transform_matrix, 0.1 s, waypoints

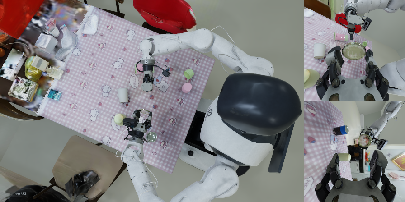R 438 -35 233, -42 88 -22, 9 28 96, 95. L 414 90 252, 14 -98 -17, -90 -20 38, 68. Camera 328 175 1388, 6 -14 -99, -92 -38 -1
right matrix: -0.904 0.087 -0.418 0.438 -0.381 0.278 0.882 -0.035 0.193 0.957 -0.218 0.233; gripper: 0.095
left matrix: 0.405 -0.903 0.145 0.414 -0.095 -0.199 -0.975 0.090 0.909 0.381 -0.167 0.252; gripper: 0.068

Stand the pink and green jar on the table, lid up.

right matrix: -0.910 -0.047 -0.413 0.459 -0.384 0.475 0.792 -0.066 0.159 0.879 -0.450 0.213; gripper: 0.096
left matrix: 0.536 -0.811 0.234 0.413 -0.156 -0.367 -0.917 0.095 0.830 0.455 -0.323 0.248; gripper: 0.027
